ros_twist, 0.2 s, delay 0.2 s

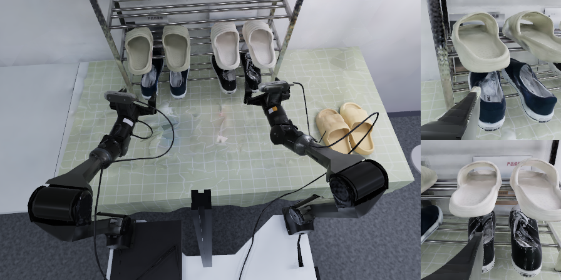R 408 -205 255, 99 9 -13, 9 -100 0, 99. L 405 216 249, 97 -22 -13, -23 -97 -1, 100. Camera -148 11 907, 47 -3 -88, -7 -100 0

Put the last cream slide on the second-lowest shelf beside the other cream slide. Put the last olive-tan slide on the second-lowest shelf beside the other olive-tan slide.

finished: true
